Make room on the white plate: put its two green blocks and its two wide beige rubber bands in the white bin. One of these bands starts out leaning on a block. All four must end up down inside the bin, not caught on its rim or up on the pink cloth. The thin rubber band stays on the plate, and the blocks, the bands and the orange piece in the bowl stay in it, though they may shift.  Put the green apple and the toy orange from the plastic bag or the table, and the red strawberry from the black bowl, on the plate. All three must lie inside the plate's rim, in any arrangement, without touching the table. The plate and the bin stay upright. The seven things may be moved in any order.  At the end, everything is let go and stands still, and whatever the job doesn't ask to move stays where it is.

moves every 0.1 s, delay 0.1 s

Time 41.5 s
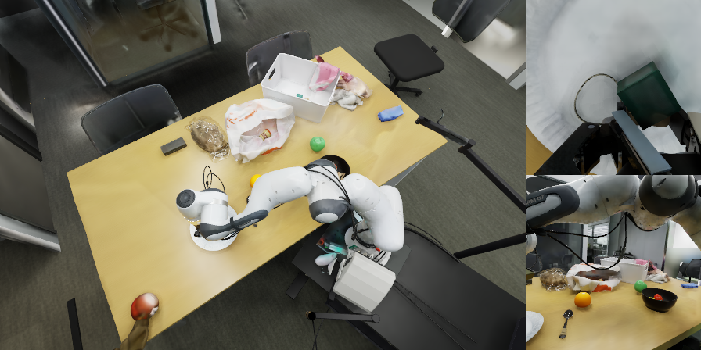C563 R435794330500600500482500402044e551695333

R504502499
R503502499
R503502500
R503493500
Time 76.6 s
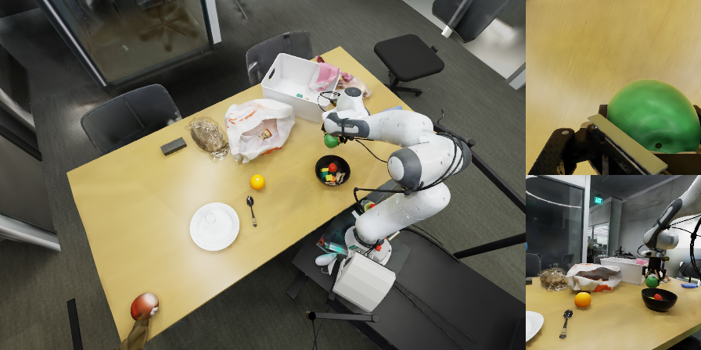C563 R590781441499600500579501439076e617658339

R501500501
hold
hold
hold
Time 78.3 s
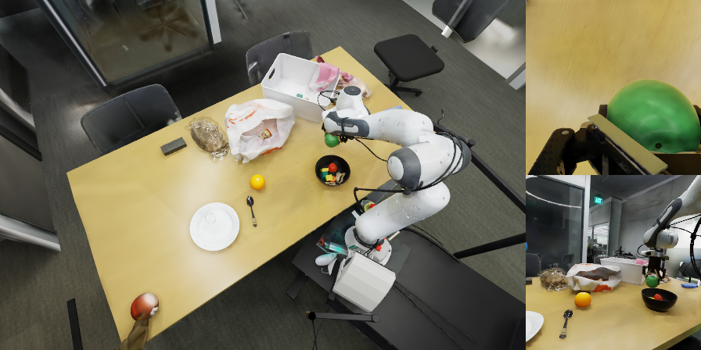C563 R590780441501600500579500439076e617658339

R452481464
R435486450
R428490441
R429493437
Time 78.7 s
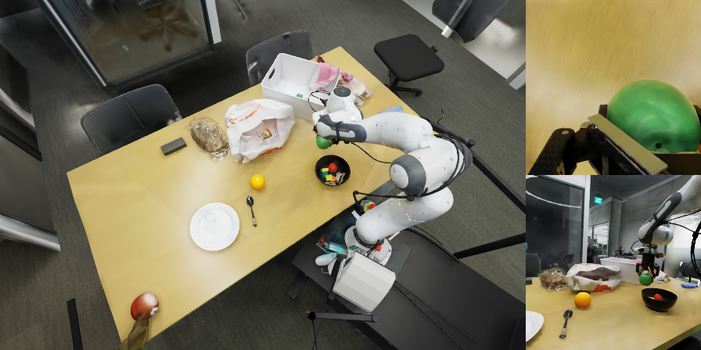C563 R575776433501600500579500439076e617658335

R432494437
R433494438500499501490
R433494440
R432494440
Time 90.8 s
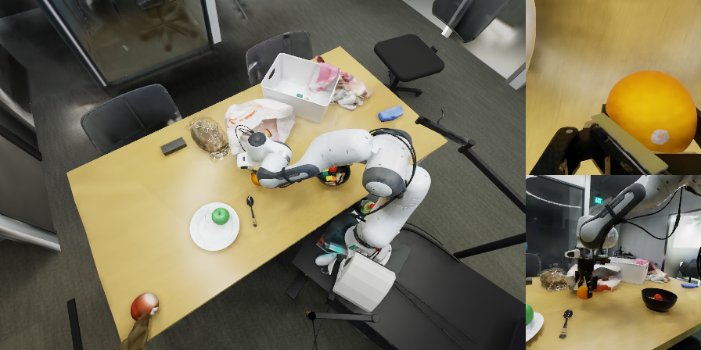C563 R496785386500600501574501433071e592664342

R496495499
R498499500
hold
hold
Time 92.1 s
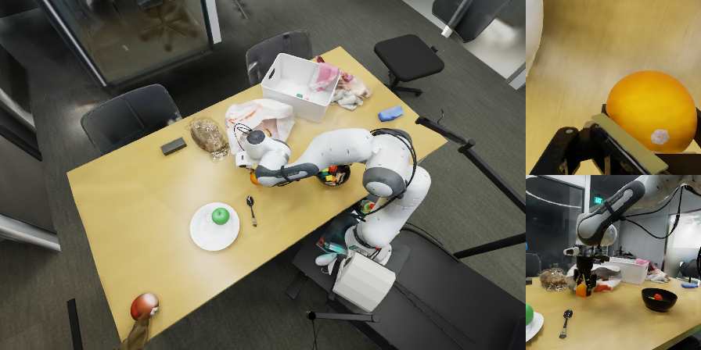C563 R495783386500600500575500433071e592664342

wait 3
R497489497
R494478494
R480472473
R467470454
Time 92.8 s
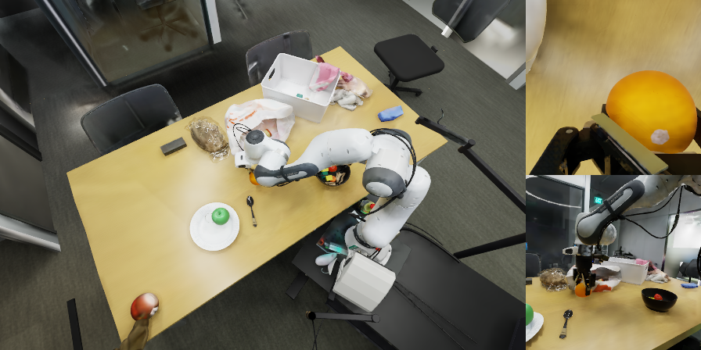C563 R493781385500600500575500434071e591664342

R457471436
R452473428500503499490
R450476428501504499490
R449480433501504498490
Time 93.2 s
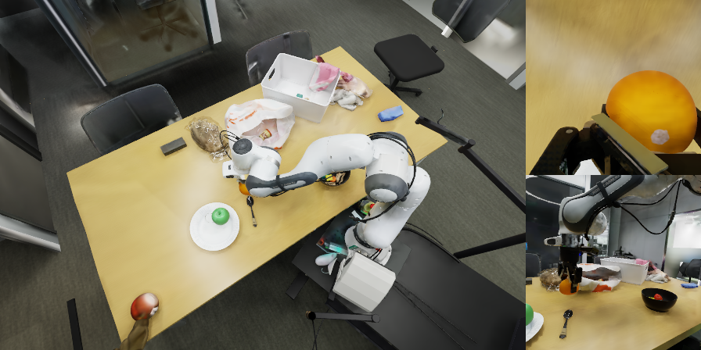C563 R481772366499600499576500435071e589664338

R447482437501504498490
R446484439501504498490
R444486439502504498490
R443488438502504498490
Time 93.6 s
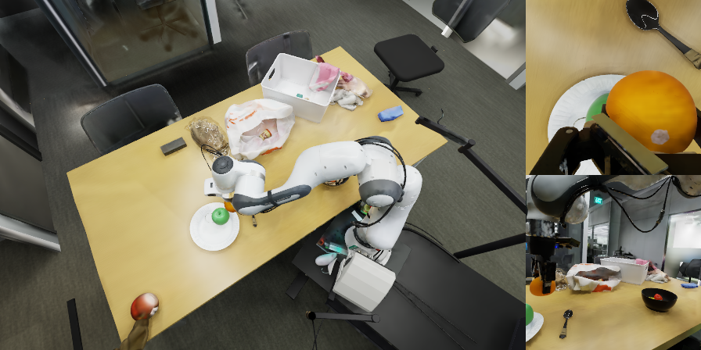C563 R466766344499600498575500434071e582667336

R445503441502504498490
R447517445502504499490
R458540461502503499490
R467556474502503498490
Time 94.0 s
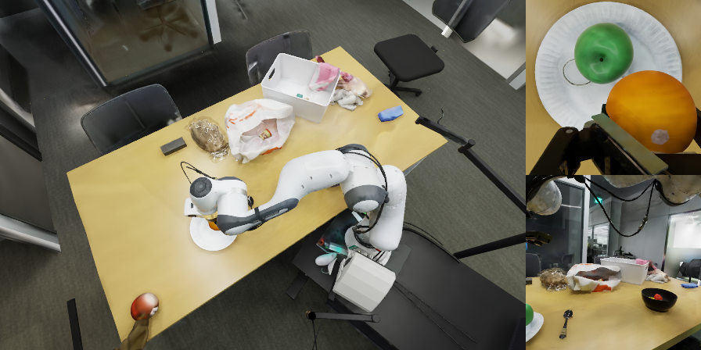C563 R452766324499600498574499433071e570674335

R478561488502503499490
R482560497502503501490
R487548502503503502490
R490537504503503502490
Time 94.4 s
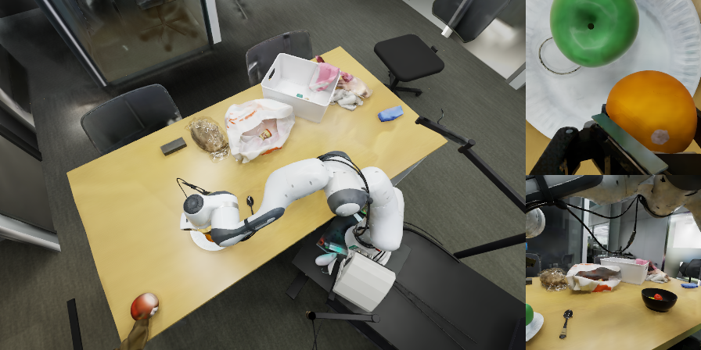C563 R448783318502600497574496432071e561683335

R493525503504502502490
R494518502504502502490
R494511502504502503490
R495506502504502503490
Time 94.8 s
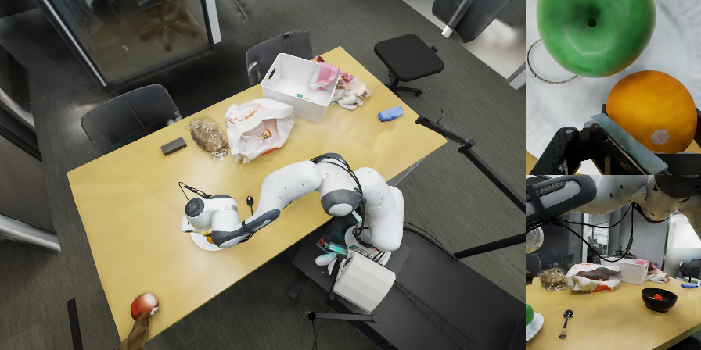C563 R447792318503600497573496432071e557686336

R495503503504502503516
R496502503504502502516
R497502503504502502516
R497502503504502502510
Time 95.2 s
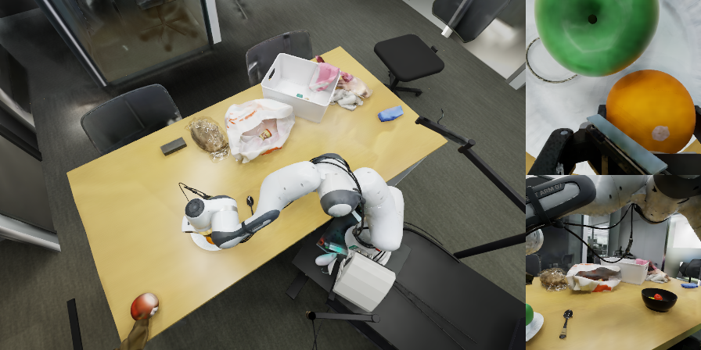C563 R446793318502600497573496432082e557687335

R497501502503501502500
hold
hold
R502500501
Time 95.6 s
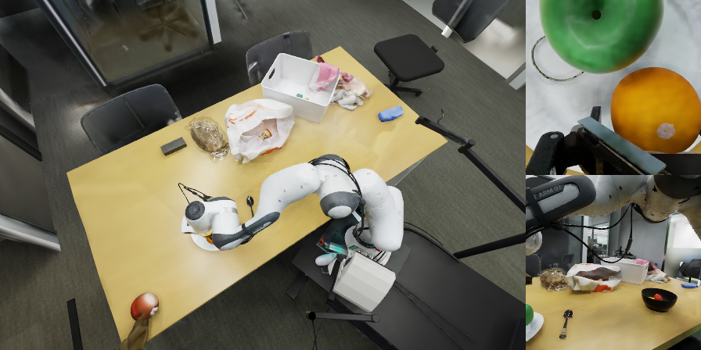C563 R445793319500600499572499431087e557687334

R502500501
R502500501
R502500500
R502499500
R502499500
R502498500
R502498500
R501498500
R501498501
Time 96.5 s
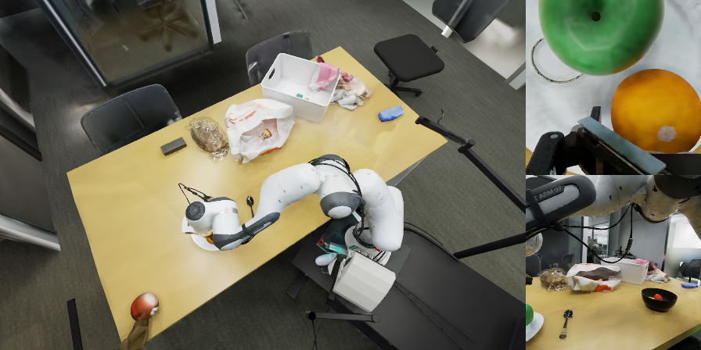C563 R445793319500600500572500431087e557687334

hold
hold
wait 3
R500488499
R500476499
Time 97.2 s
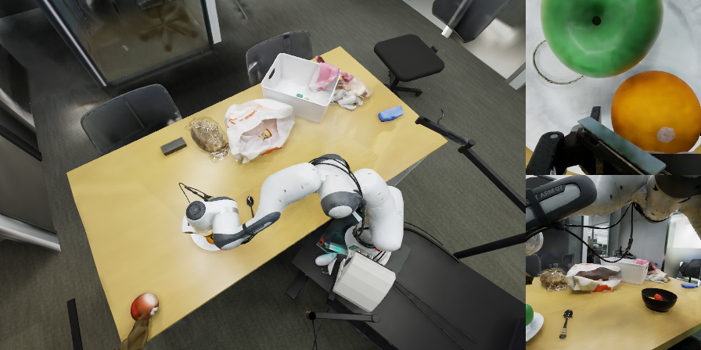C563 R446793319500600500572500431087e558686334

R505457502500501500469
R511443504500502499469
R533450515499514498473
R553462525498526497484
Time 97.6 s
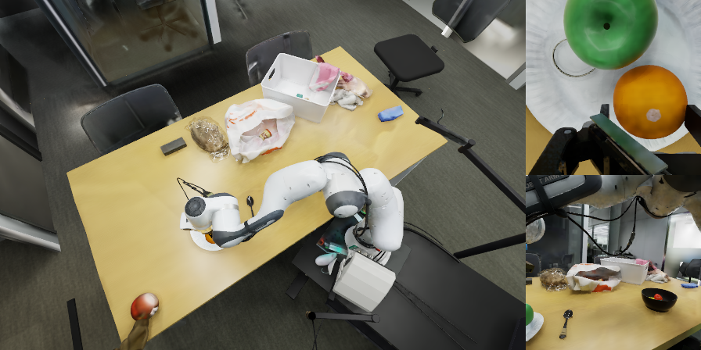C563 R445782321497600501571503429068e562681334

R572480535498534497494
R584491542499539497500
R587495543499540498500
R587496542499541500500
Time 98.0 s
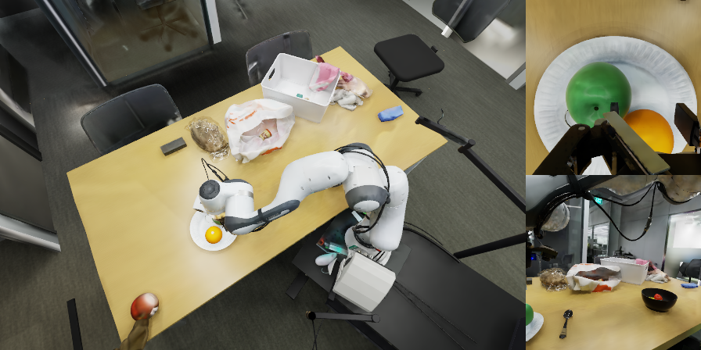C563 R462775333500600501544500410056e575670334

R585495540500541501500
R584494539500541502500
R582493537500541502500
R580492537500541502500
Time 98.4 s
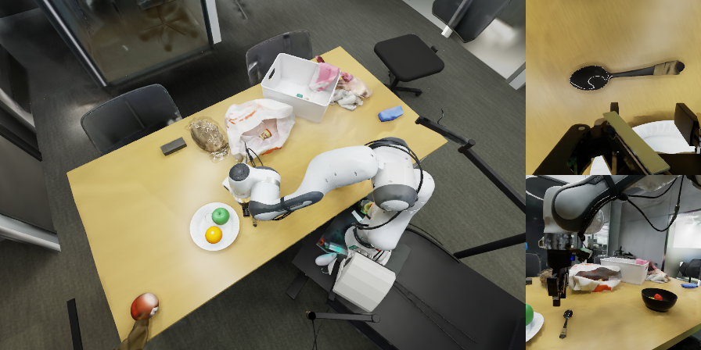C563 R487775348502600501504501400056e594661331

R578491537500541502500
R576491537500540503500
R574491536500540503500
R573492537500540503500
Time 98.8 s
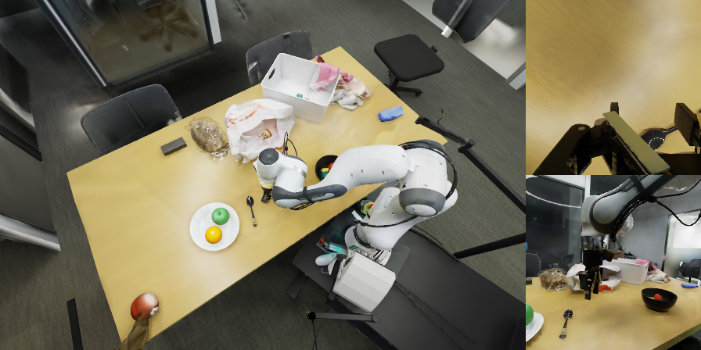C563 R511774362503600501462502407056e611657326

R571491537500540503500
R570491538500540503500
R569491538500540503500
R569490538500540502500
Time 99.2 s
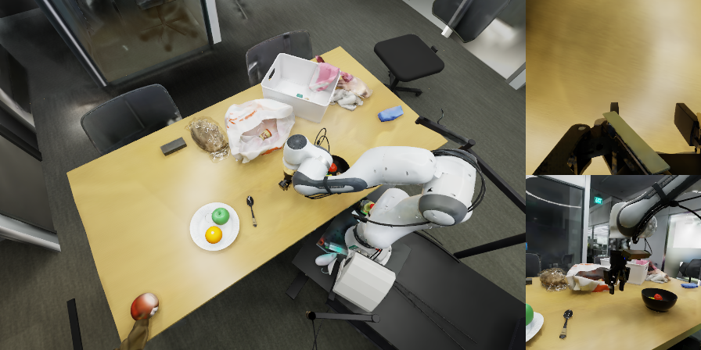C563 R535773376502600501428502431056e625657319

R569490539500540502500
R570489540500540501500
R571489542500540500500
R572488543500540499500
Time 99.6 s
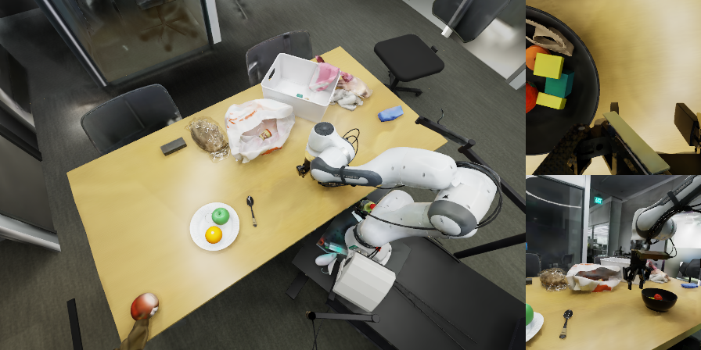C563 R557773390499600501406499467056e633659311

R569488541499538499500
R565489540499536499500
R555490534499530498500
R546490529498525498500
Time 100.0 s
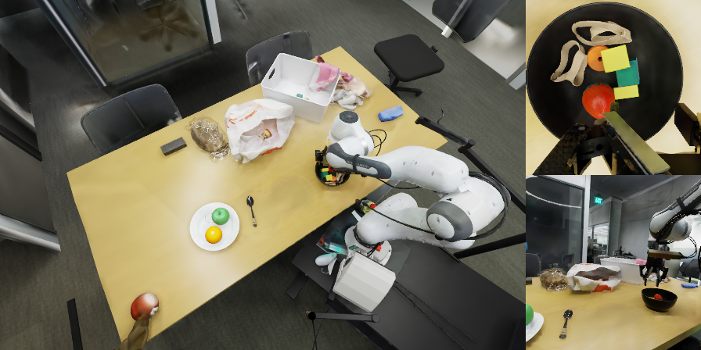C563 R578772403498600502400498506056e634661305

R531491522498518498500
R520490517498513498500
R510490513498507498500
R504490511498504497500
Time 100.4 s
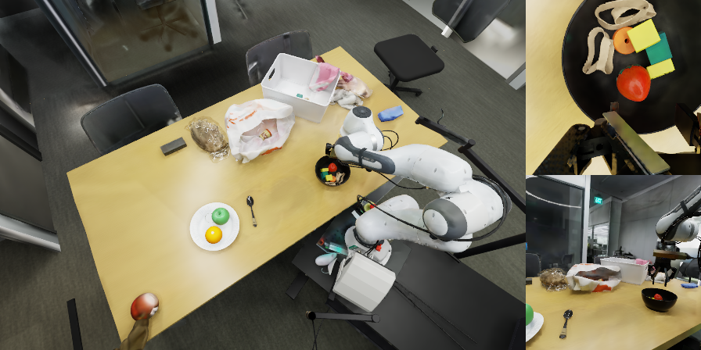C563 R589772407498600502403498525056e633661304

R501491509498502497500
R500491509498501497500
R500491508498500497500
R500491508498500497500
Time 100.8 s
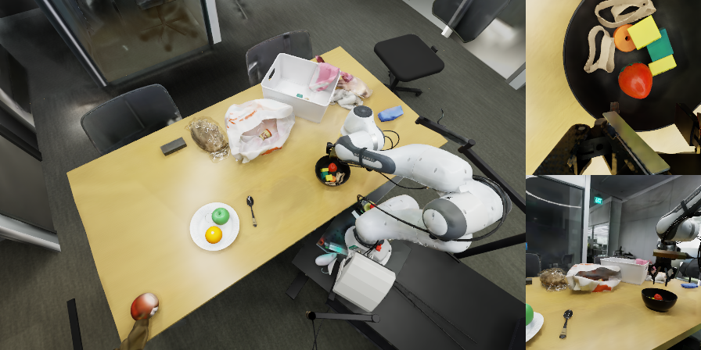C563 R589771408498600502404498527056e633661304

R499492508
R498495507
R498498505
R498500502
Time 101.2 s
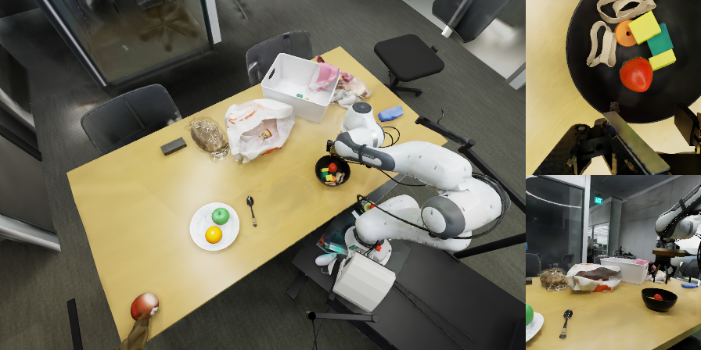C563 R590769410500600500404500528056e632660305

hold
hold
hold
hold
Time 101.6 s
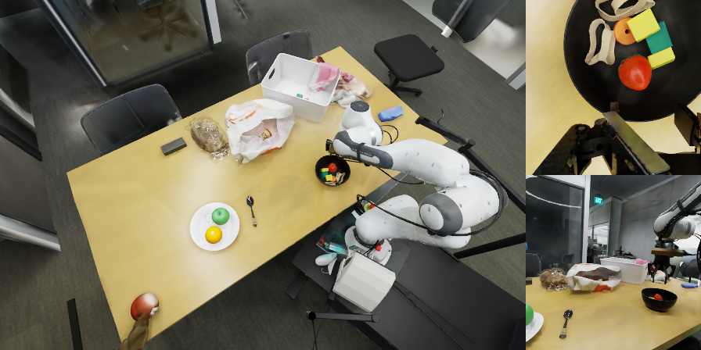C563 R589769410501600500404501528056e631660307

hold
hold
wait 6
R501501498
hold
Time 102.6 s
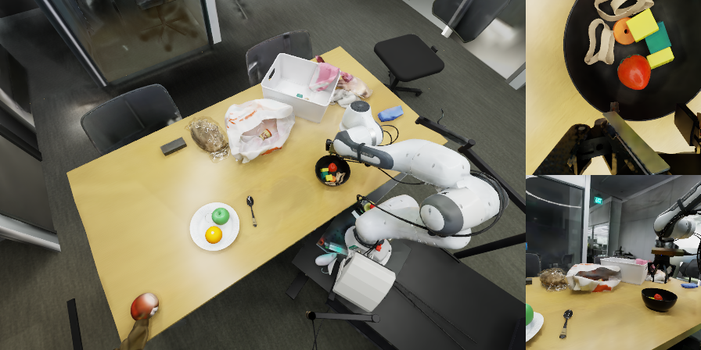C563 R589769410501600500404501527056e631660307

hold
hold
hold
hold
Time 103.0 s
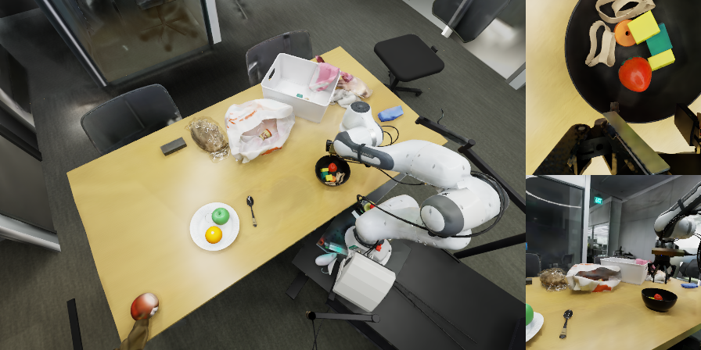C563 R589769410501600500404501527056e631660306

hold
R499510497500503501500
R499520492500505501500
R498534489500507501500
R496545489501508501500
R496546493501506501500
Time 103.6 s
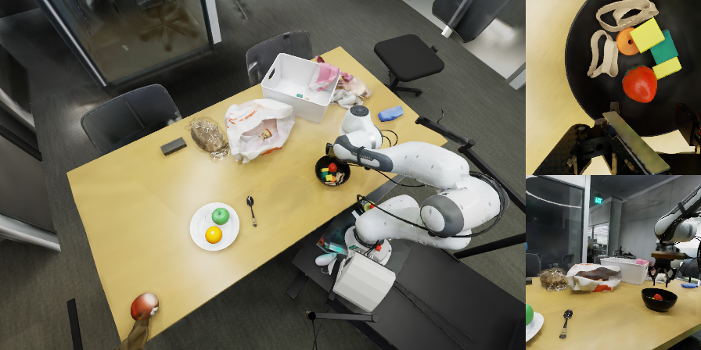C563 R590774406501600499405501532056e631660307

R496544498501503501500
R496535503
R496528506
R496522507
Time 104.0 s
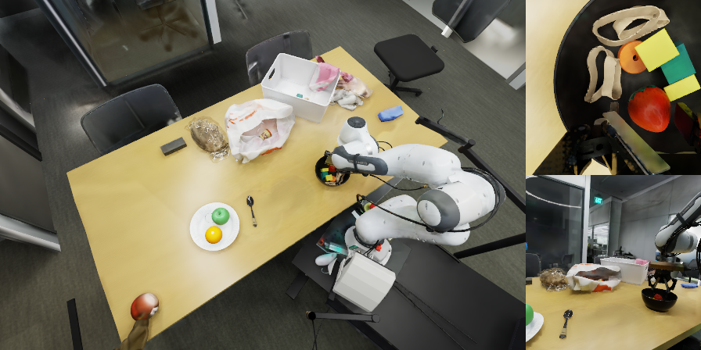C563 R590785404501600499406501535056e630659310

R496520507
R497515507
R497511506
R497507506501501501460
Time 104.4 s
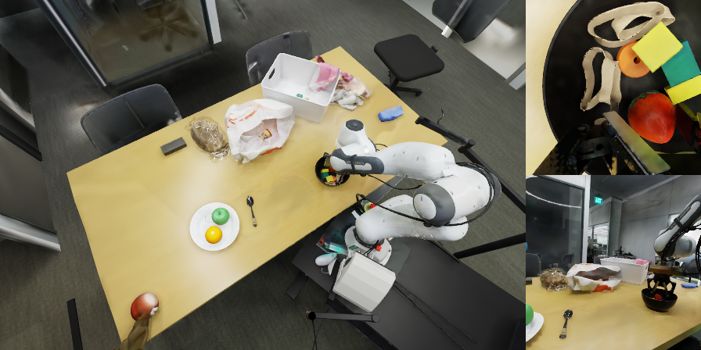C563 R589790404501600499406501535056e628658314

R497505506501501501460
R497505506501501501460
R497505506501501501460
R498505505501501501460
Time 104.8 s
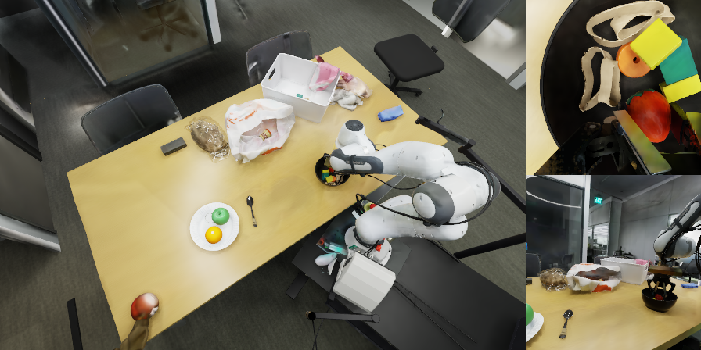C563 R589790404501600500406501535042e627658314

R498505503500501500460
R499505502
R499505502
R499505502
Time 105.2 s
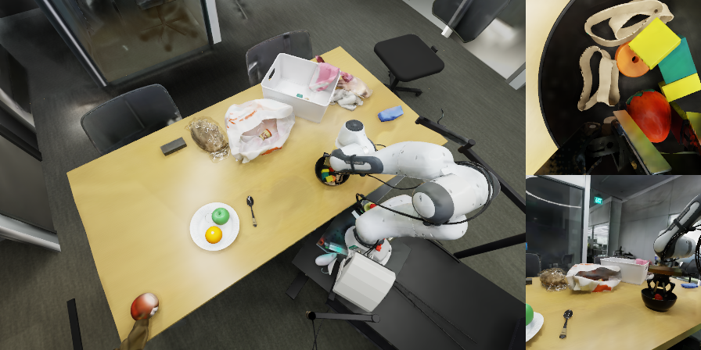C563 R589790405500600500407500536042e627658314

R499505502
R499496502
R499487502
R499478502
R499469501
R500467499
R500469498
R501477496
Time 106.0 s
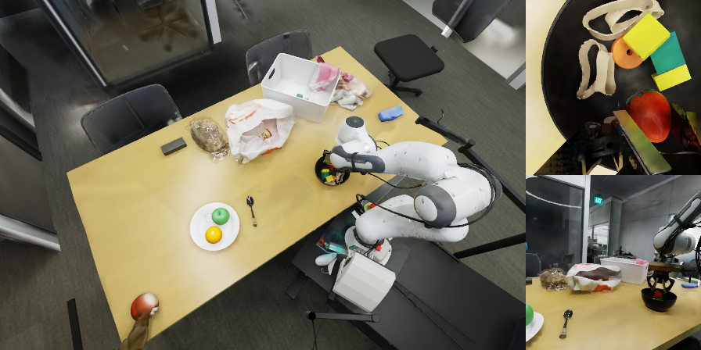C563 R588785406500600501407500536042e628658312

R501484495
R501489495
R501491495
R501492495
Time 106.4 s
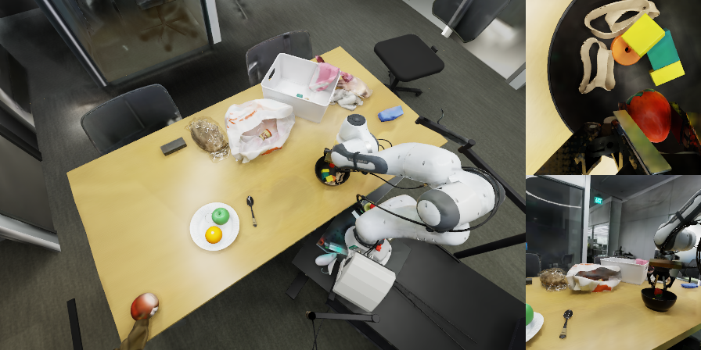C563 R588782406500600501407500536042e630659309

R501492497
R501494499
R501496500
hold
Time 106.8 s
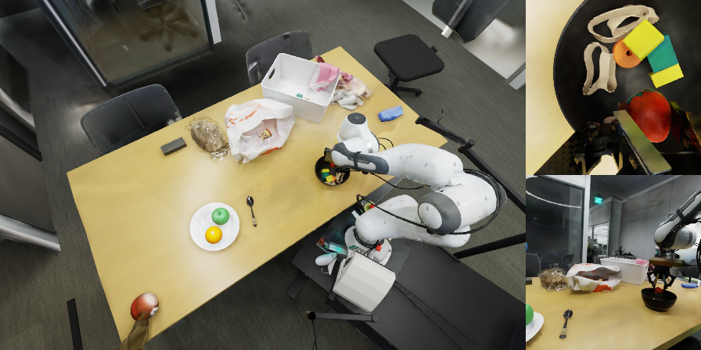C563 R588780405500600500407500536042e630659308

hold
hold
hold
R499489500500497500490
R499477500500495500490
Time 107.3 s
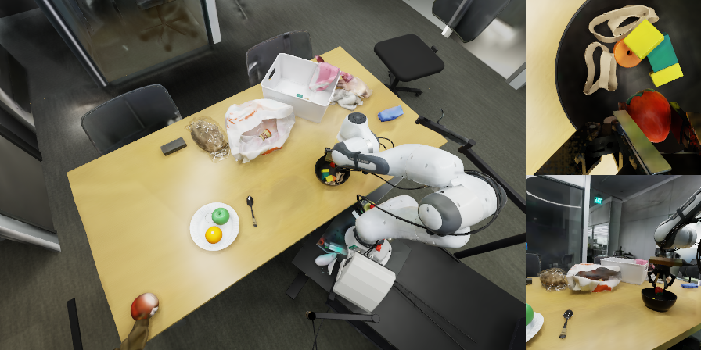C563 R589780405501600500407501536042e630659307

R481464493500487500490
R464455485501480501490
R441464475501476501490
R428476468501475501490
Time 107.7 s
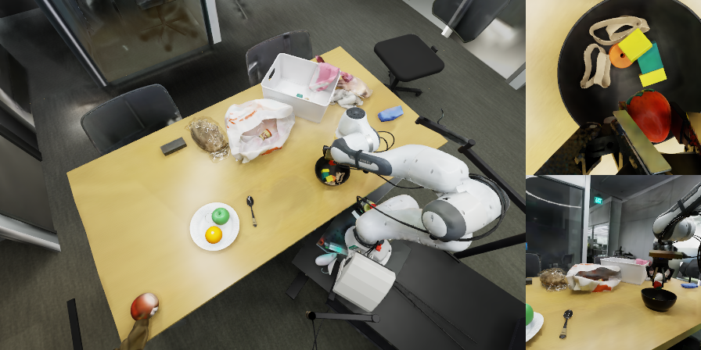C563 R583770403501600500403501525042e632660304

R422488465500475501490
R420495465499475500490
R420497467499476500490
R419499469498476499490
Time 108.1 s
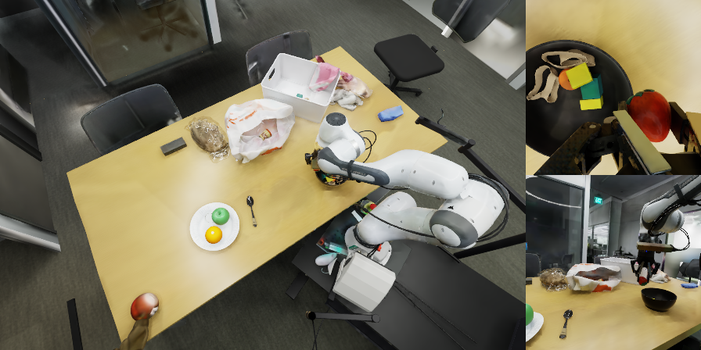C563 R560764392500600502400500501042e634661304

R417499471498476499490
R416500472498475499490
R414501472498475499490
R413501472498476500490
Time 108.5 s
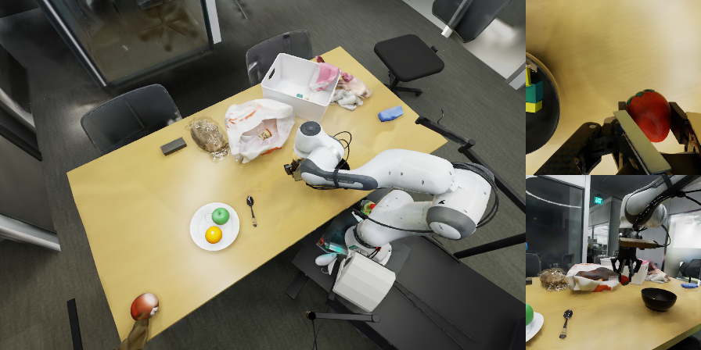C563 R537762380500600502403501477042e629659311

R411501472498476500490
R410502472498476500490
R410502472498476499490
R410502473498476499490
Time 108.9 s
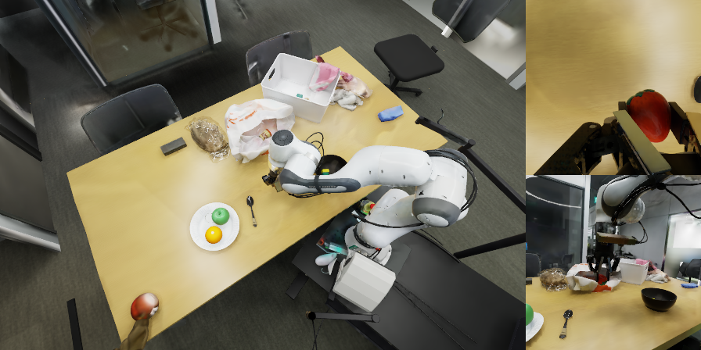C563 R513760369499600501411500455042e617657320

R411502474499475498490
R411502475500475498490
R411503475500475498490
R410503475500476498490
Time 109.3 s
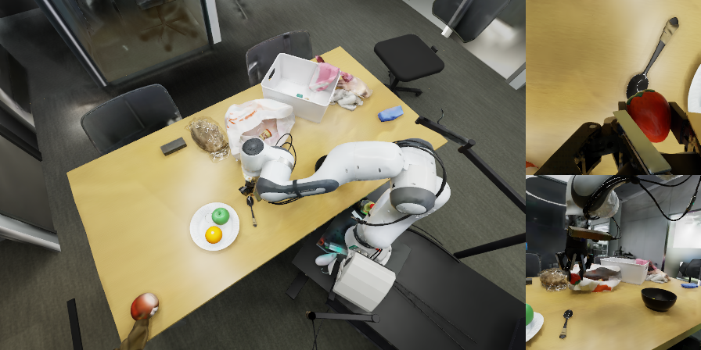C563 R489759358498600500424499435042e601659329

R409503474500476498490
R408504474500476498490
R407509474500474498490
R407515474500473498490
